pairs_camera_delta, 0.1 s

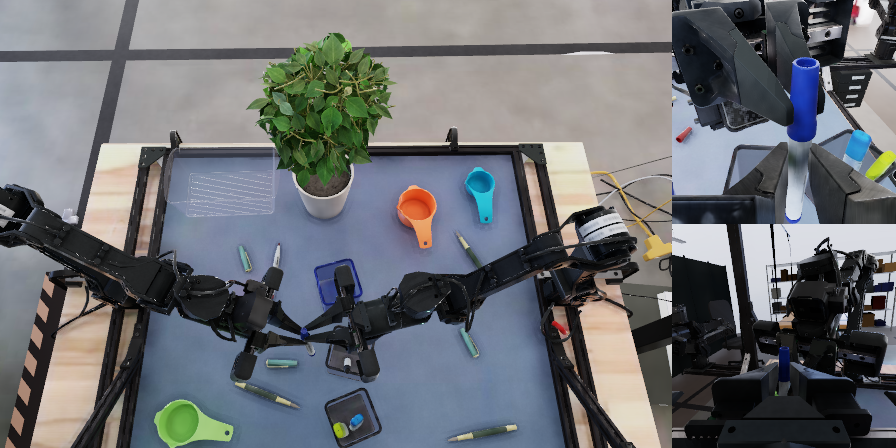R -41 175 782, -97 21 -14, -25 -85 46, 12. L -59 189 808, 91 36 19, -23 85 -47, 10. Camera 1035, 1 -41 -91

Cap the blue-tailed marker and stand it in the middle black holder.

R: position x=+0 y=-1 z=+0 rotation rx=+0.7 ry=+1.9 rz=-0.7 grip=-12 | L: position x=+0 y=+0 z=+0 rotation rx=-0.2 ry=+0.5 rz=-0.7 grip=-10
